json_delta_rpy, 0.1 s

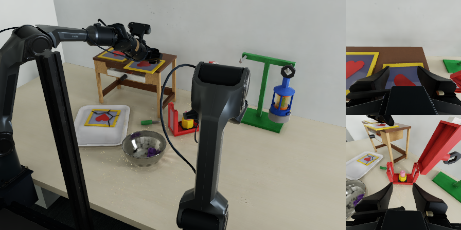R 407 -130 135, 58 62 -53, 73 -69 -1, 49. L 538 135 215, 79 2 -62, 2 -100 -1, 70. Camera -442 -448 706, 75 37 -54, 44 -90 0

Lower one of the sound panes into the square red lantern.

{"right": {"grip": 0.50}, "left": {"position": {"x": 0.4, "y": -0.2, "z": 2.6}, "grip": 0.71}}
